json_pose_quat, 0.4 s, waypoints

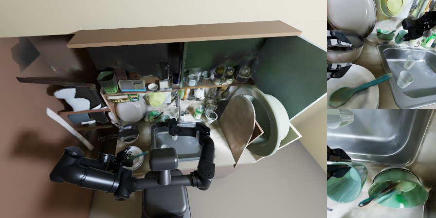R 591 -75 217, 55 6 -84, 83 11 55, 5. L 293 275 292, 73 -39 -56, -62 -5 -78, 35. Camera -126 0 1343, 63 -3 -78, -7 -100 -1
{"right": {"position": [0.591, -0.075, 0.217], "rotation": [0.193, 0.633, 0.719, 0.212], "gripper": 0.005}, "left": {"position": [0.293, 0.275, 0.292], "rotation": [0.167, -0.576, 0.669, -0.439], "gripper": 0.035}}

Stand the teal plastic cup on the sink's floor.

{"right": {"position": [0.534, -0.069, 0.214], "rotation": [0.141, 0.629, 0.749, 0.154], "gripper": 0.000}}
